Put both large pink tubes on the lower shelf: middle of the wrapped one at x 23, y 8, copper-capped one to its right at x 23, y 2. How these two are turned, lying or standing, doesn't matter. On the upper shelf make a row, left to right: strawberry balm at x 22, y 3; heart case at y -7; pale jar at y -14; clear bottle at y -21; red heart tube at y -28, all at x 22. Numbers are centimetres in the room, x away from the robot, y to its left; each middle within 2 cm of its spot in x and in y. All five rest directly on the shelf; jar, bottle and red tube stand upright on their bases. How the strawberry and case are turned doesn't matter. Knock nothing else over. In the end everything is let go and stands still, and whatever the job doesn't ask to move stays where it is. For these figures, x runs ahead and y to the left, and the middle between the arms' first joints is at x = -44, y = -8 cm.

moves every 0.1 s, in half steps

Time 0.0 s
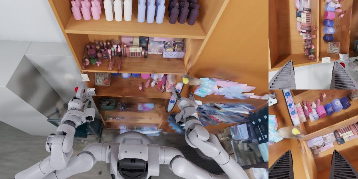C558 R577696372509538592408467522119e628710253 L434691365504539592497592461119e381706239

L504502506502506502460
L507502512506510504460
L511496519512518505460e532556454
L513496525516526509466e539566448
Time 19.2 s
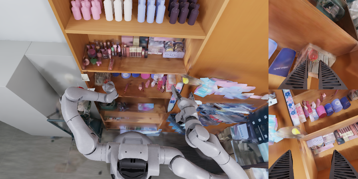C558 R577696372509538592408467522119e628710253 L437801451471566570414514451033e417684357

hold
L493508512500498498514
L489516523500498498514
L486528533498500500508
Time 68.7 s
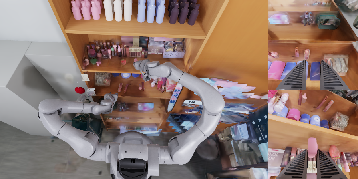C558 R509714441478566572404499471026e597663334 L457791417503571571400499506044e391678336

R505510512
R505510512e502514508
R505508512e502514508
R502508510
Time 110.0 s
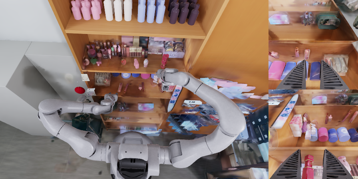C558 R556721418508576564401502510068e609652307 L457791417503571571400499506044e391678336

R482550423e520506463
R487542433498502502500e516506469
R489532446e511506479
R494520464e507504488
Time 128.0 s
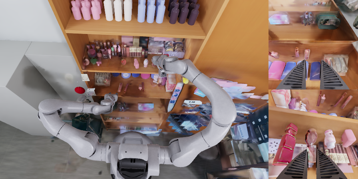C558 R543704443492566575401500489024e603653318 L457791417503571571400499506044e391678336

R502504502
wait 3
R500504500
R500508500
R500508500
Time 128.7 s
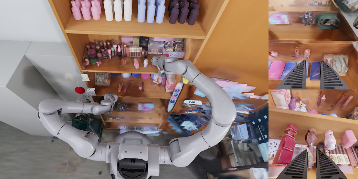C558 R543705443492566575401500489024e603653318 L457791417503571571400499506044e391678336

R502504500500498500521
R502502500500498500521
R502504500500500500514
R502504498
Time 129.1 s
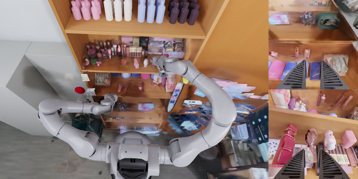C558 R543706443491566575401500488044e604653318 L457791417503571571400499506044e391678336

hold
hold
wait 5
R507494484e505498488
R525480439498504500500e526496453
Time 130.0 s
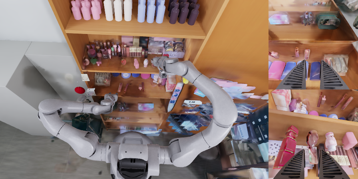C558 R545706440493566575401501489044e606654314 L457791417503571571400499506044e391678336

R532466382e550502413
R524466345e563518391
R508472333502496502500e563534391
R491480354502492502500e550540411
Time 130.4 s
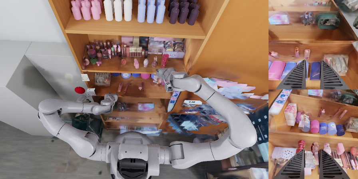C558 R550703412493567574400501490044e616657297 L457791417503571571400499506044e391678336

R485486401502492500500e531530444
R490490456e513514475
R495496488
R498500494
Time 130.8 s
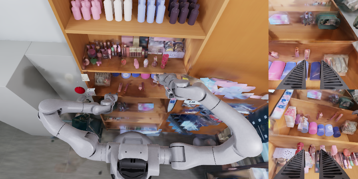C558 R548701403492566574401501488044e619660292 L457791417503571571400499506044e391678336

R498502494
R498502496
R498502496
R498502496
R498502496
R498502496
R498502496
R498500496
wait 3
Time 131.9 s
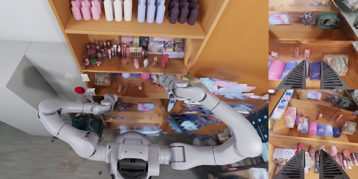C558 R548701403491567574401501487044e619660291 L457791417503571571400499506044e391678336

hold
hold
hold
hold
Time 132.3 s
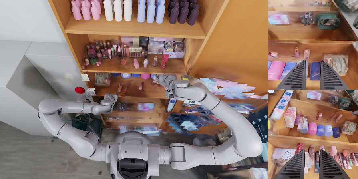C558 R548701403491567574401501487044e619660291 L457791417503571571400499506044e391678336

hold
hold
hold
hold
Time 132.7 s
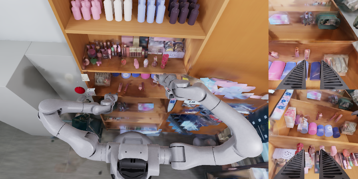C558 R548701402491567574401501487044e619660291 L457791417503571571400499506044e391678336

hold
hold
hold
hold
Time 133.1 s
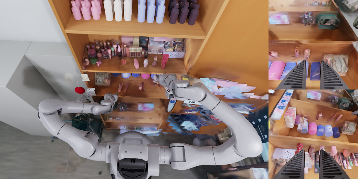C558 R548701402491567574401501487044e619660291 L457791417503571571400499506044e391678336

done
